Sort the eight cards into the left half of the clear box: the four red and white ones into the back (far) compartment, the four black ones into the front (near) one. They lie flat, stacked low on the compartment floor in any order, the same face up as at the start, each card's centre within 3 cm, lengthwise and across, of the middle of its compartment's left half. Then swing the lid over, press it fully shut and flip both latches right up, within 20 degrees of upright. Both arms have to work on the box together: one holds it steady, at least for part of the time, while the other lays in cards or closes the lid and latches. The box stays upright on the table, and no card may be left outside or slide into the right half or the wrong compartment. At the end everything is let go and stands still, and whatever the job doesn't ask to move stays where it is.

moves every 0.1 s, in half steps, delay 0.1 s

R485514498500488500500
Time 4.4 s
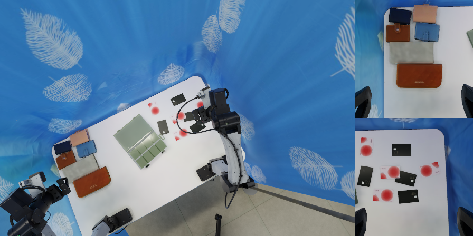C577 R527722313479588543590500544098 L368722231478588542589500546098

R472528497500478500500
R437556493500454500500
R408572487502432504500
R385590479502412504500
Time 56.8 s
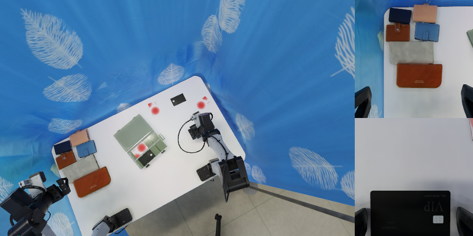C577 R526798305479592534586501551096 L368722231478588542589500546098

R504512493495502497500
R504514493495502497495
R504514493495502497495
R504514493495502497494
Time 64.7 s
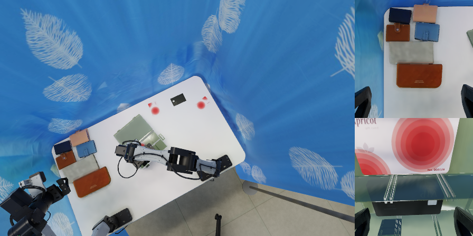C577 R453792260510599493575498566092 L368722231478588542589500546098

R525388584513508522506
R547406632519512530506
R580434663526514527500
R597462671528512519500
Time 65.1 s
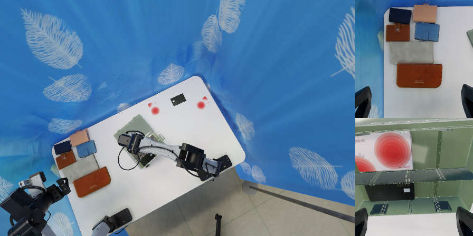C577 R458779273502600495579502561097 L368722231478588542589500546098

R602476665529508515500
R603478663529506515500
R603472660530506513500
R604470659530506513500
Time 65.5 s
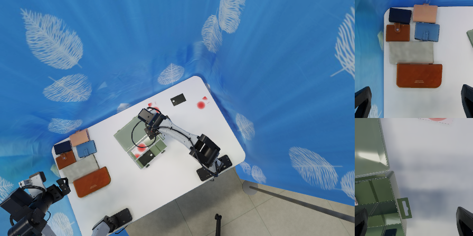C577 R473778302492599508585503552097 L368722231478588542589500546098

R602472658531506511500
R603474656531506511500
R592482643527504509500
R582496629524502507500
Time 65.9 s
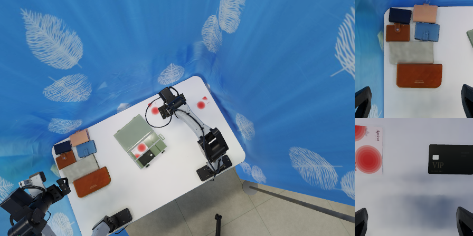C577 R490777331485596524590502545097 L368722231478588542589500546098

R546532592514498504500
R516560563508496502500
R497556533503494502500
R494546510
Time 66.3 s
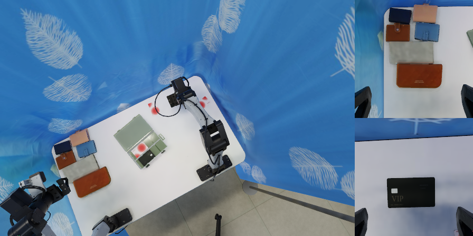C577 R498783347484593534591500543097 L368722231478588542589500546098

R496530500
R497520501
R498510499
R499508497
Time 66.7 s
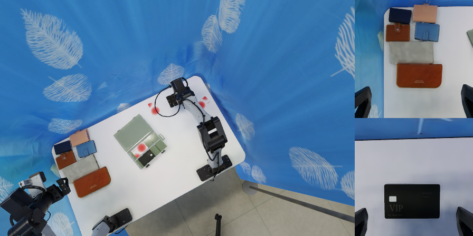C577 R497787348483593533590500544097 L368722231478588542589500546098

R499504497
R499504497
R499504497
R499504497
R499504497
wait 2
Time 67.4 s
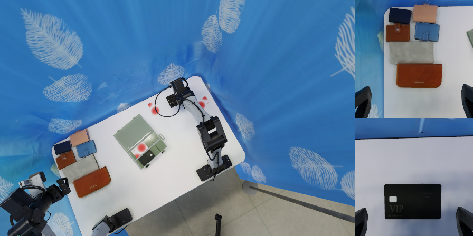C577 R497788348483593533590501544097 L368722231478588542589500546098

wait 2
R503518499
R503536499
R505552496
R506558494497502498500
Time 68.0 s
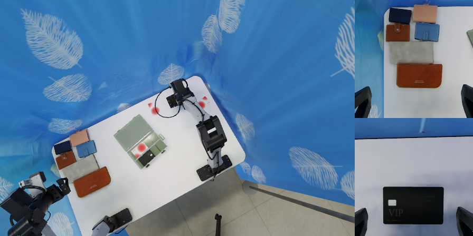C577 R497792348482592534590501545097 L368722231478588542589500546098

R505548496
R504536498
R503518499
R505514496
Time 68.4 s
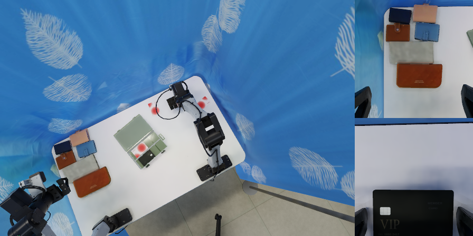C577 R497798348482592534590501545097 L368722231478588542589500546098

R506514494
R506514494
R507514492497502498495
R506514494497502498495
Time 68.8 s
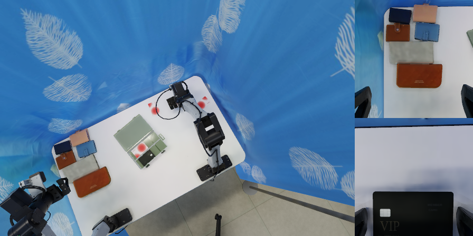C577 R497798349482592535590501545096 L368722231478588542589500546098

R507514492497502498494
R507514492495502497494
R507500492495502497494
R507484492495502497494
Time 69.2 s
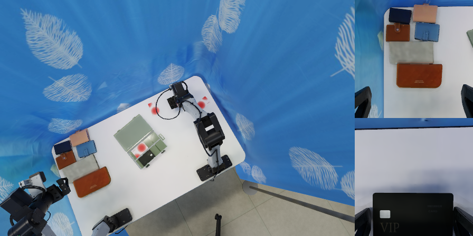C577 R496798349482592535590501545088 L368722231478588542589500546098

R505470496497502498494
R504456498498502499494
R501456503502502501494
R498458508506502501495
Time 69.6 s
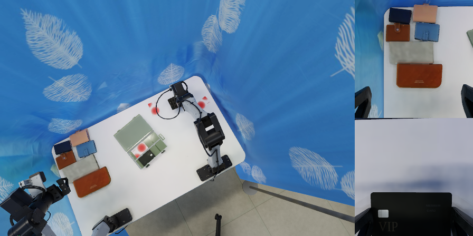C577 R497798347484594531590501545084 L368722231478588542589500546098

R496458514508502502507
R496458514508502502500
R496456514508502502500
R496458514508502502500
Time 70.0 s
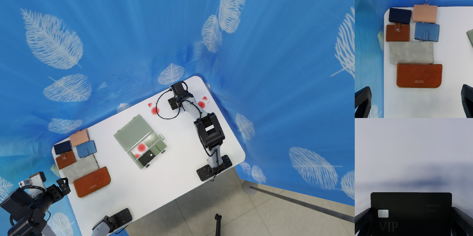C577 R498798346484594530590501545084 L368722231478588542589500546098

R493458517510502503500
R492462518510502506500
R492466518510502506500
R495476513507500504500
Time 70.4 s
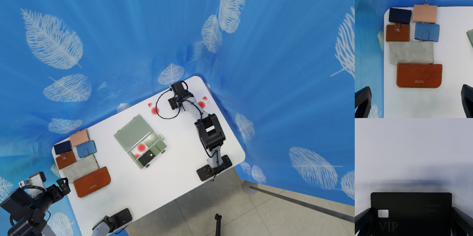C577 R498796346484594531590501544084 L368722231478588542589500546098

R498490508
R498498503
hold
hold
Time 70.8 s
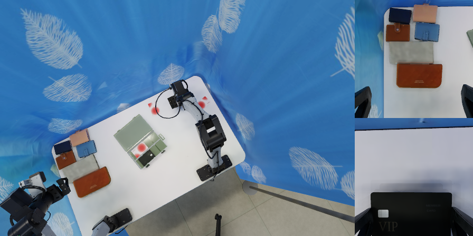C577 R497793347483593533590501544084 L368722231478588542589500546098

R500480500
R498460499
R486422476497498498500
R474394457495496497500
R447404417493492496500
R417428381490486494500
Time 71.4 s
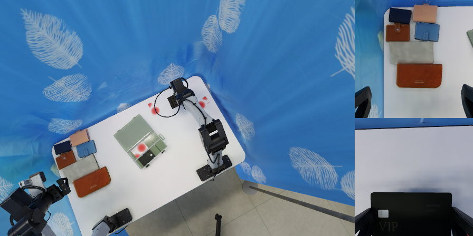C577 R497781343485595529590501544084 L368722231478588542589500546098

R407470350481484489500
R409492344479488488500
R415500345480490486500
R417500346480492486500
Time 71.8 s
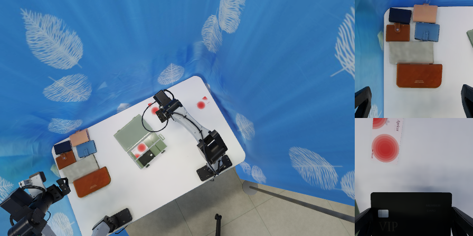C577 R481774318487598517584501555084 L368722231478588542589500546098

R415496345480494486500
R414498347481494484500
R413508344480494483500
R416526339475494479500
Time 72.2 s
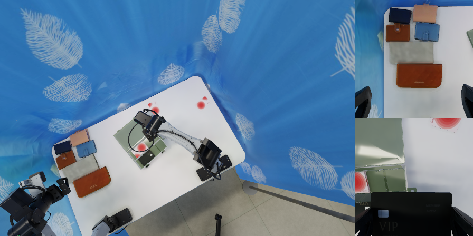C577 R466769292491599508578502563084 L368722231478588542589500546098

R423534343477494477500
R424536349477494477500
R449564389482498483500
R473592424486500485500
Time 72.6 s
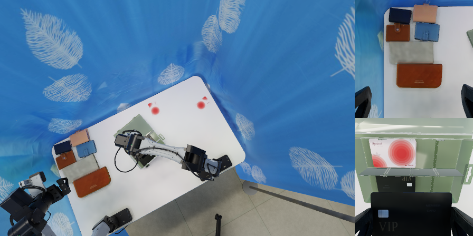C577 R453770268500600498573502568084 L368722231478588542589500546098

R500594461490504485500
R520590474492502482500
R524576479495500481500
R523564481494498483500
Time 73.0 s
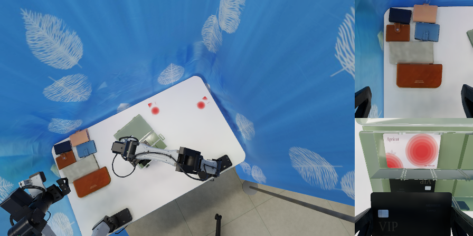C577 R449777263499600495574504567084 L368722231478588542589500546098

R521556480496498484500
R521552480494498483500
R521548480496498484500
R520546482496498484500
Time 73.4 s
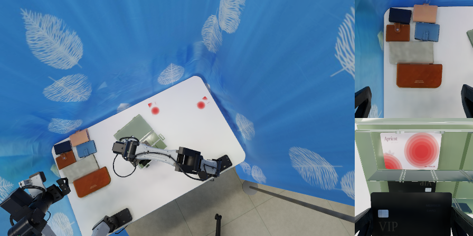C577 R449779263499600495575504567084 L368722231478588542589500546098

R520546482496498484500
R520546482496498484500
R518540485496498486500
R511524490498498492500
R504508498
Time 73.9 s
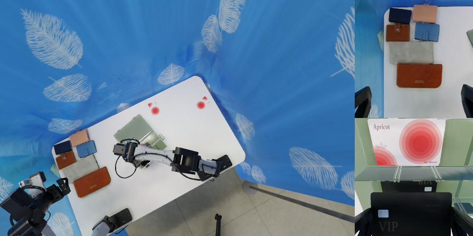C577 R451784261506600494574500567084 L368722231478588542589500546098

hold
hold
R499512502
R497524501
R498536503
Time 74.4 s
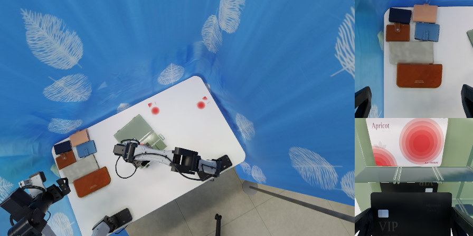C577 R451786261506600494574500567084 L368722231478588542589500546098

R498542503
R498534503
R498526503
R498512503
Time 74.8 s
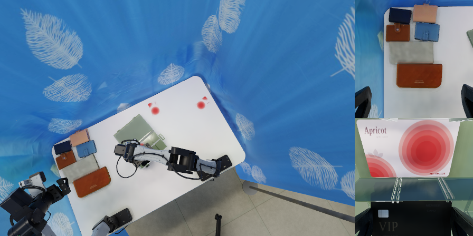C577 R450792261506600493574500567084 L368722231478588542589500546098

R500506504
R501502503
R501502503
hold
R501502503
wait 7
R501500503500500500514
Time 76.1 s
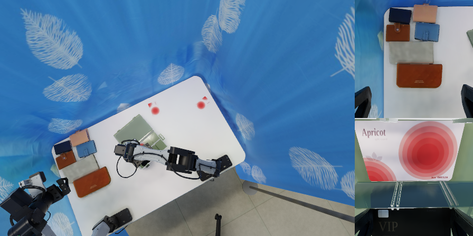C577 R450793261507600493574500567084 L368722231478588542589500546098

R501500503500500500507
R500498500
hold
R500478500
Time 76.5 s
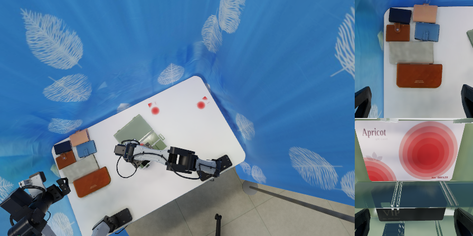C577 R450793261507600493574500568092 L368722231478588542589500546098

R500458500
R498420515502502504500
R489384531505504512500
R492390584518510525495
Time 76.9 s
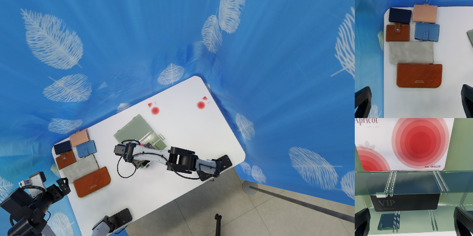C577 R452789261511599492574497568092 L368722231478588542589500546098

R502404634528518535495
R522424671537522536494
R538446683542522532494
R547464681544522524494
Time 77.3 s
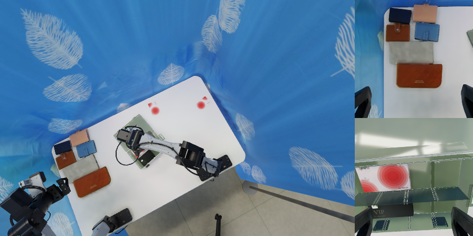C577 R452779281495600503581503559084 L368722231478588542589500546098

R549466677544522519494
R550464676545522517494
R551458674547522519494
R543474648540518514494
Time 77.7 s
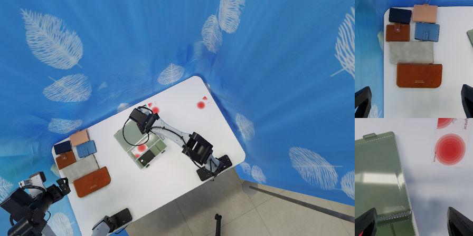C577 R458780311483596525588503547076 L368722231478588542589500546098

R533492622533514508494
R516518584521506503495
R505548559511502497500
R507558532502502492500
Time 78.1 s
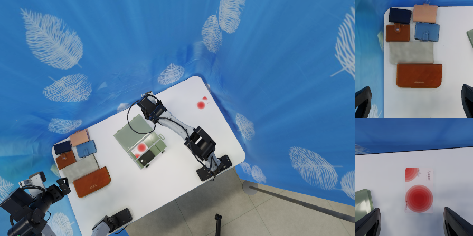C577 R460780330477588541591504542069 L368722231478588542589500546098

R509544519500502493500
R507516516
R506504517505502499500
R506500513
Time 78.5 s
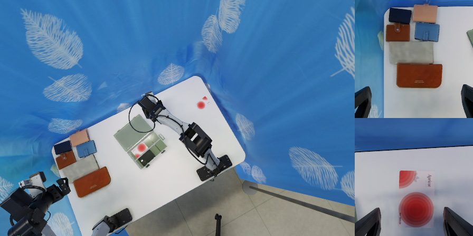C577 R460788332479589540591502542068 L368722231478588542589500546098

R507502511
R510500511
R510498511
R508496510
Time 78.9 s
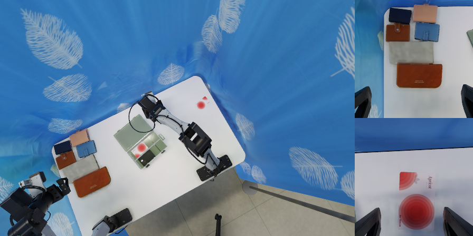C577 R460789333479589540590502543068 L368722231478588542589500546098

R508496510
R508496510
R505498508
R502498504
hold
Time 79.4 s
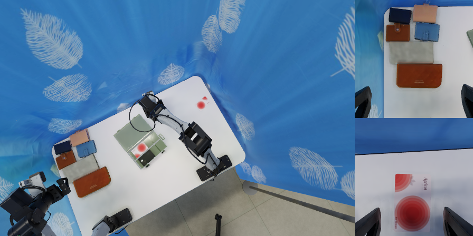C577 R461788334481589542591500542068 L368722231478588542589500546098

hold
hold
R499516502499502502500
R499534502
R501552498497504501500
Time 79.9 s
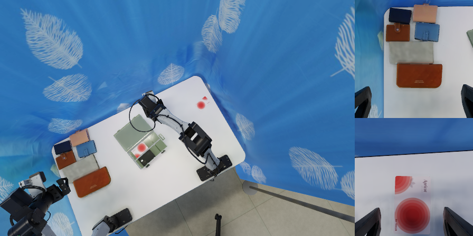C577 R460789335480588543591501541068 L368722231478588542589500546098

R505564496496504500500
R505556496
R505544496
R504524498
